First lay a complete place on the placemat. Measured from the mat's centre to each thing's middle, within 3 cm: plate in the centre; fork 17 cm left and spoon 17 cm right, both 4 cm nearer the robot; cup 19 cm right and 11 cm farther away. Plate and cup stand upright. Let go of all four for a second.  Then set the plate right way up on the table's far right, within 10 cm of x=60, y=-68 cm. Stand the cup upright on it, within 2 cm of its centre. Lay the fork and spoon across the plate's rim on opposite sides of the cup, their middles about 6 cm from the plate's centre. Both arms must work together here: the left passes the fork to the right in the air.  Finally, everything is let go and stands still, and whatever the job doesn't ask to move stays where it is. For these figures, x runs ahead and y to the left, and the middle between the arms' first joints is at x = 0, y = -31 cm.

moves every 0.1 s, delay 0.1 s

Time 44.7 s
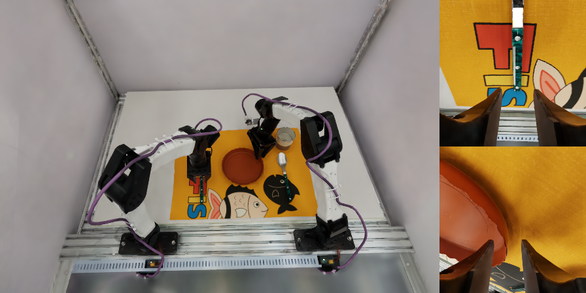C557 R536726380471594483584534543031 L476715347498600509600502504035

R498506494
R498505495
R498502498
hold
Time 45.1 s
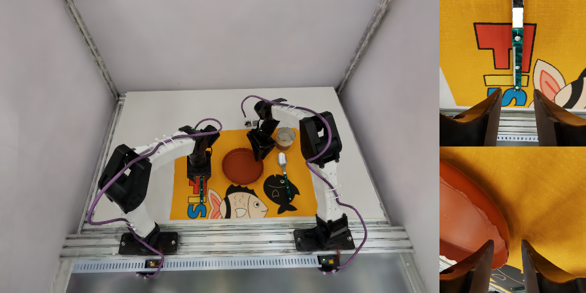C557 R535727379471594482584534543031 L476715347498600509600502504035

hold
hold
hold
hold
R501500499500500500469
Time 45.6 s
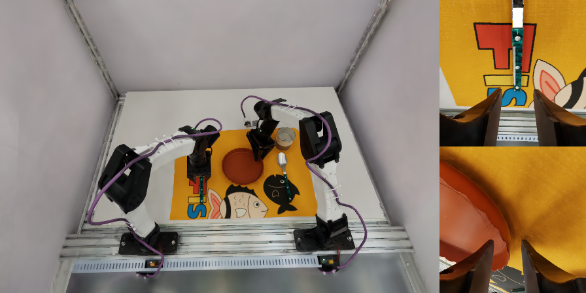C557 R535727379471594482584534543031 L476715347498600509600502504035

R501500499500500500469
R501500500500500500481
hold
hold
